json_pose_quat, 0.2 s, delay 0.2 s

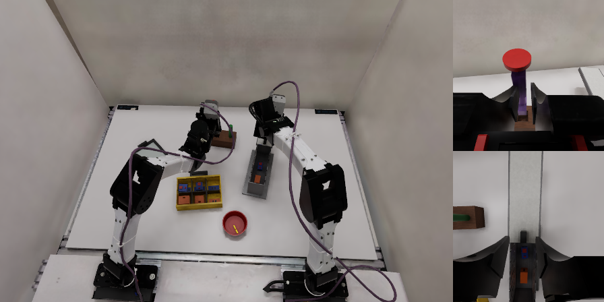R 506 -160 163, 71 -13 -70, -19 -98 -1, 39. L 566 49 202, 99 -14 5, -14 -99 3, 18. Camera -127 -36 968, 56 3 -83, 4 -100 -1
{"right": {"position": [0.506, -0.160, 0.163], "rotation": [0.032, 0.916, -0.090, 0.389], "gripper": 0.039}, "left": {"position": [0.566, 0.049, 0.202], "rotation": [0.059, 0.689, -0.037, 0.721], "gripper": 0.018}}

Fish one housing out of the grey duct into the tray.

{"right": {"position": [0.502, -0.158, 0.177], "rotation": [0.025, 0.912, -0.075, 0.402], "gripper": 0.032}, "left": {"position": [0.558, 0.047, 0.212], "rotation": [0.077, 0.692, -0.058, 0.716], "gripper": 0.000}}
